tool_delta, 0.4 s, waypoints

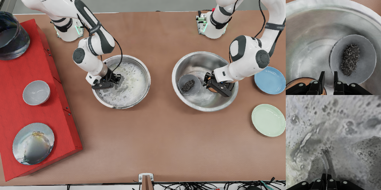R -169 983 424, 35 94 2, -94 35 -1, 5. L 360 906 371, -27 96 8, -81 -28 52, 20. Camera 1046, -1 95 33, 100 1 0

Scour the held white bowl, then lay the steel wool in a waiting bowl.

R501501507501501498495 L501496496494493491500
